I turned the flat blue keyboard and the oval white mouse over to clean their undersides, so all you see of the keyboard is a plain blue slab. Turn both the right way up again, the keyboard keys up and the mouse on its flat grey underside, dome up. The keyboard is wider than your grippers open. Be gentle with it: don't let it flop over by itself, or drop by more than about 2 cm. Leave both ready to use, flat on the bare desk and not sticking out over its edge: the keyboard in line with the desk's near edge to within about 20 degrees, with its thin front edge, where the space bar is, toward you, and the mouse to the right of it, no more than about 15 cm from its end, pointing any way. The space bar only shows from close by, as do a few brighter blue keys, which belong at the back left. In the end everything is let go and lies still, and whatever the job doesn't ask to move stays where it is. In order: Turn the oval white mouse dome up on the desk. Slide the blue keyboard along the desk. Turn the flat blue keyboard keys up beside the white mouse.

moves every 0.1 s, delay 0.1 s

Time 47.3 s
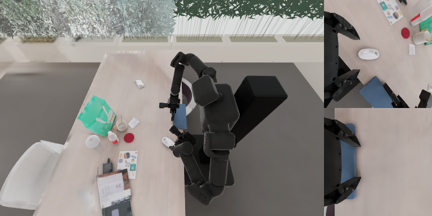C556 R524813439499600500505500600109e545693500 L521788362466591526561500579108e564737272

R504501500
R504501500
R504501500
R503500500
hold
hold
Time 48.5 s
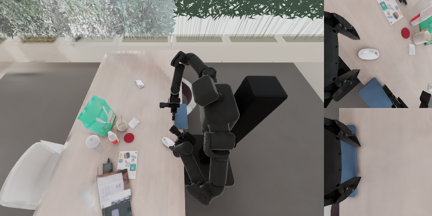C556 R526810439503600500505500600108e547692501 L521788362466591526561500579108e564737272

R495462498496504507500
R502472497493508510500
R514483498491511511492
R519488498490512512492
R524491498490512511488
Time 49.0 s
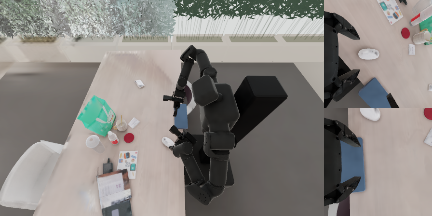C556 R529796438488599490514511598106e569686507 L521788362466591526561500579108e564737272

R524491498490512511492
R524492499490513511491
R525492500490513511494
R526493500490512510491
R526493501490512510493
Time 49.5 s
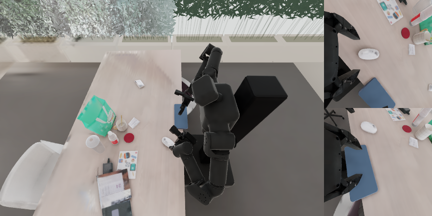C556 R540791436464590476528535590092e604680504 L521788362466591526561500579108e564737272

R526493501490513510491
R527494502490513510494
R527495502491512510492
R527495503491512510494
R525497502491512510491
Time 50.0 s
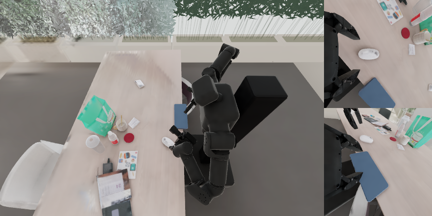C556 R552786435441575469535558574080e627671490 L521788362466591526561500579108e564737272

R523498503491512510494
R517501502491512511492
R513504503491512511495
R508508503491512512494
R505511503491512512500
